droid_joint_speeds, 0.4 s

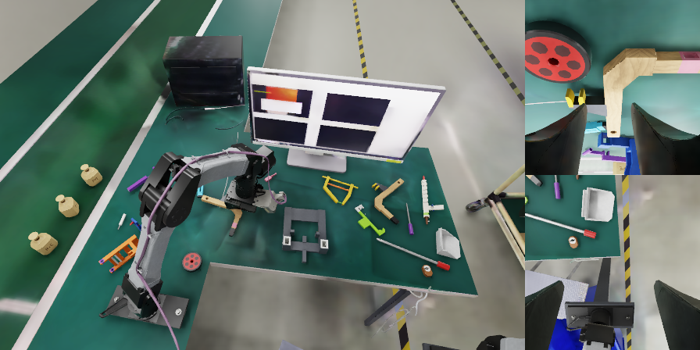R joints -10 85 111 -88 -5 -9, 271 -457 327, 48 1 -88, 0 -100 -1, 87. L joints -31 123 92 -62 -7 65, 354 268 42, 3 12 -99, -99 11 -1, 42. Camera -141 80 869, 60 11 -79, 18 -98 0

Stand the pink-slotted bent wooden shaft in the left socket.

[0.00, 0.00, 0.00, 0.00, 0.00, 0.00, 0.00, 0.00, 0.03, -0.04, 0.07, 0.00, 0.00, 0.53]
